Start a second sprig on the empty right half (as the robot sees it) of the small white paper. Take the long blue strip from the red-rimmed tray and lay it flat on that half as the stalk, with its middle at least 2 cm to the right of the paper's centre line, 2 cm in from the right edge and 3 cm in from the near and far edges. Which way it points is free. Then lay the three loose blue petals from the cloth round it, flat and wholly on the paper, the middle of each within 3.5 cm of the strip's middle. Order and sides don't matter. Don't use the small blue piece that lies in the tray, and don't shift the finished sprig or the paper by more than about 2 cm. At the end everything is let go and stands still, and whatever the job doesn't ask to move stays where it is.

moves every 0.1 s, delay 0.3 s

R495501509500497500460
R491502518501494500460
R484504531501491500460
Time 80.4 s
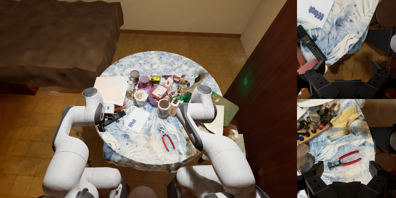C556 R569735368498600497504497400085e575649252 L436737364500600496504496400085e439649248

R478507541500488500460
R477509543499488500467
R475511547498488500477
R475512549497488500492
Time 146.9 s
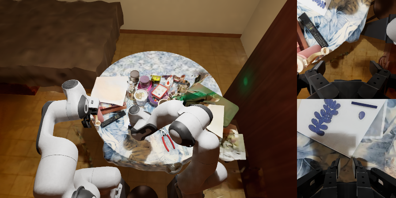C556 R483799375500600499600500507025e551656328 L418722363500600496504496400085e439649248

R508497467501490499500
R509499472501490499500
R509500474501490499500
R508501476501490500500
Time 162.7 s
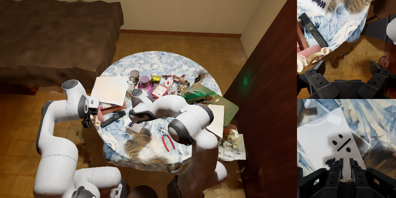C556 R488789403501600499558499418014e551659331 L418722363500600496504496400085e439649248

R488524513501527501500
R488524513501527502500
R488524512500526502500
R488520511500519502500
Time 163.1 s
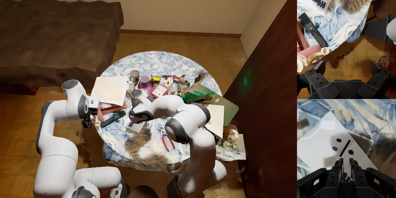C556 R488793405502600500533499406014e548661333 L418722363500600496504496400085e439649248

R489519511500517501500
R489518511501516501500
R489517510501517501500
R489518509501516501500
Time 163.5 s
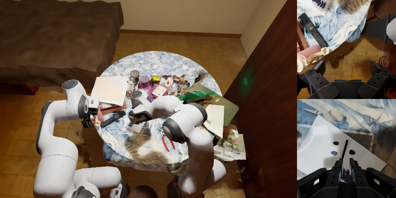C556 R487797406501600499511499401014e546663335 L418722363500600496504496400085e439649248

R490519509501515502500
R490517509501512502500
R491516509501507501500
R491514509501504501500
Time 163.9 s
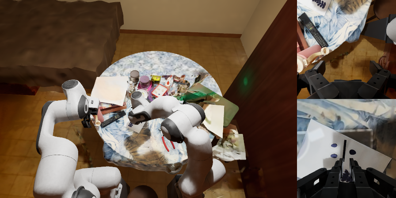C556 R487800406501600499495499400014e545664335 L418722363500600496504496400085e439649248

R491512509
R490510509
R491509509
R491509509
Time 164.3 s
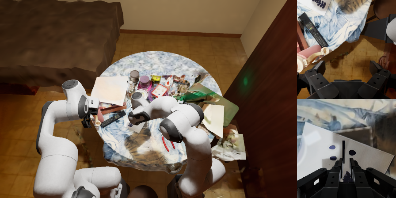C556 R487801406501600499489499401014e544665336 L418722363500600496504496400085e439649248

R491509509
R492509508
R494508505
R496505503
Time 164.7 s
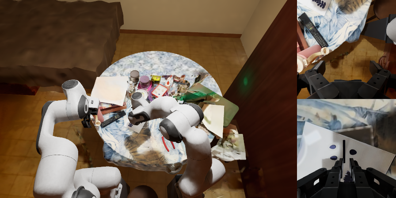C556 R486802407501600500488500401014e543666336 L418722363500600496504496400085e439649248

R499501501
R501498501
R502496500
R502496499
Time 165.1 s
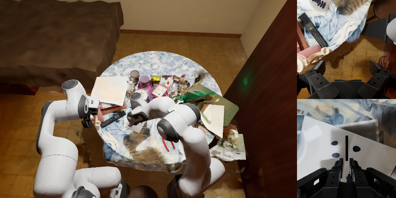C556 R484805409500600500488500401014e541668337 L418722363500600496504496400085e439649248

R502497498
R502497498
R502497498
R502497498
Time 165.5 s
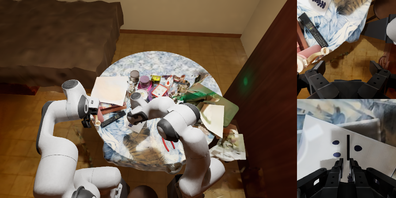C556 R484805409500600500488500401014e541668338 L418722363500600496504496400085e439649248

R502497498
R502497497
R503498497
R503499497
R503500496
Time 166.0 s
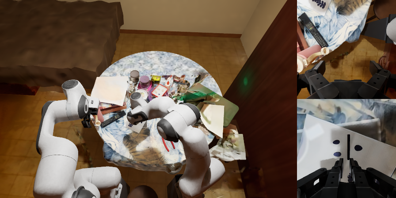C556 R484804409500600500488500401014e541668337 L418722363500600496504496400085e439649248

R503500497
R502500498
hold
hold
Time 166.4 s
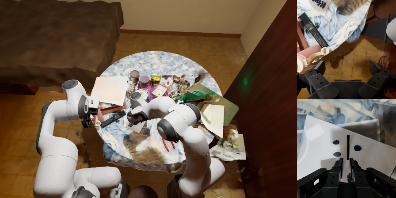C556 R484804409500600500489500401014e541668337 L418722363500600496504496400085e439649248

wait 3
R499502499
R500503499
R501504499
R501505499
R500505499
R500506500
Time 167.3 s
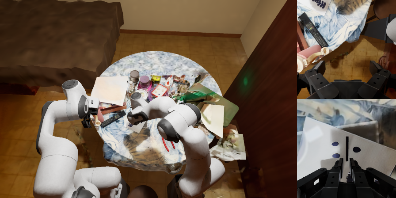C556 R485804408500600500488500401014e541668337 L418722363500600496504496400085e439649248

R499506501
R498506502
R498506502
R498506502
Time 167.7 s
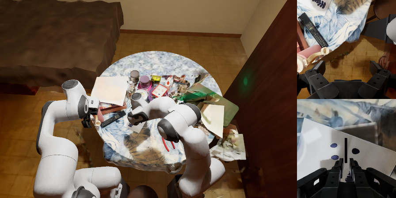C556 R485804408501600499488499401014e541668337 L418722363500600496504496400085e439649248

R498506502
R498506503
R498506503
R497506503
R497506503
R497505503
R498503503
R498501503
R498500503
R499500503
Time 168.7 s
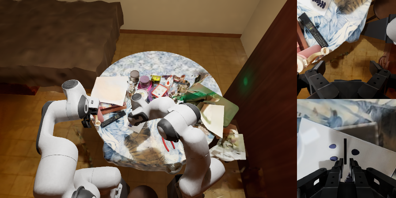C556 R485806407500600500488500401014e541668338 L418722363500600496504496400085e439649248

R499500502
R499500502
hold
hold
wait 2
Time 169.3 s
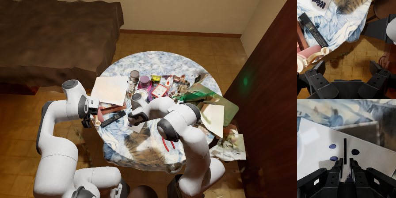C556 R485806408500600500488500401014e541668338 L418722363500600496504496400085e439649248

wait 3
R501500499500500500488
R501500499500500500488
R501500499500500500490
hold
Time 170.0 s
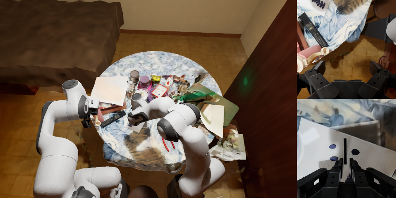C556 R485806408500600500488500401012e541669338 L418722363500600496504496400085e439649248

hold
hold
hold
hold
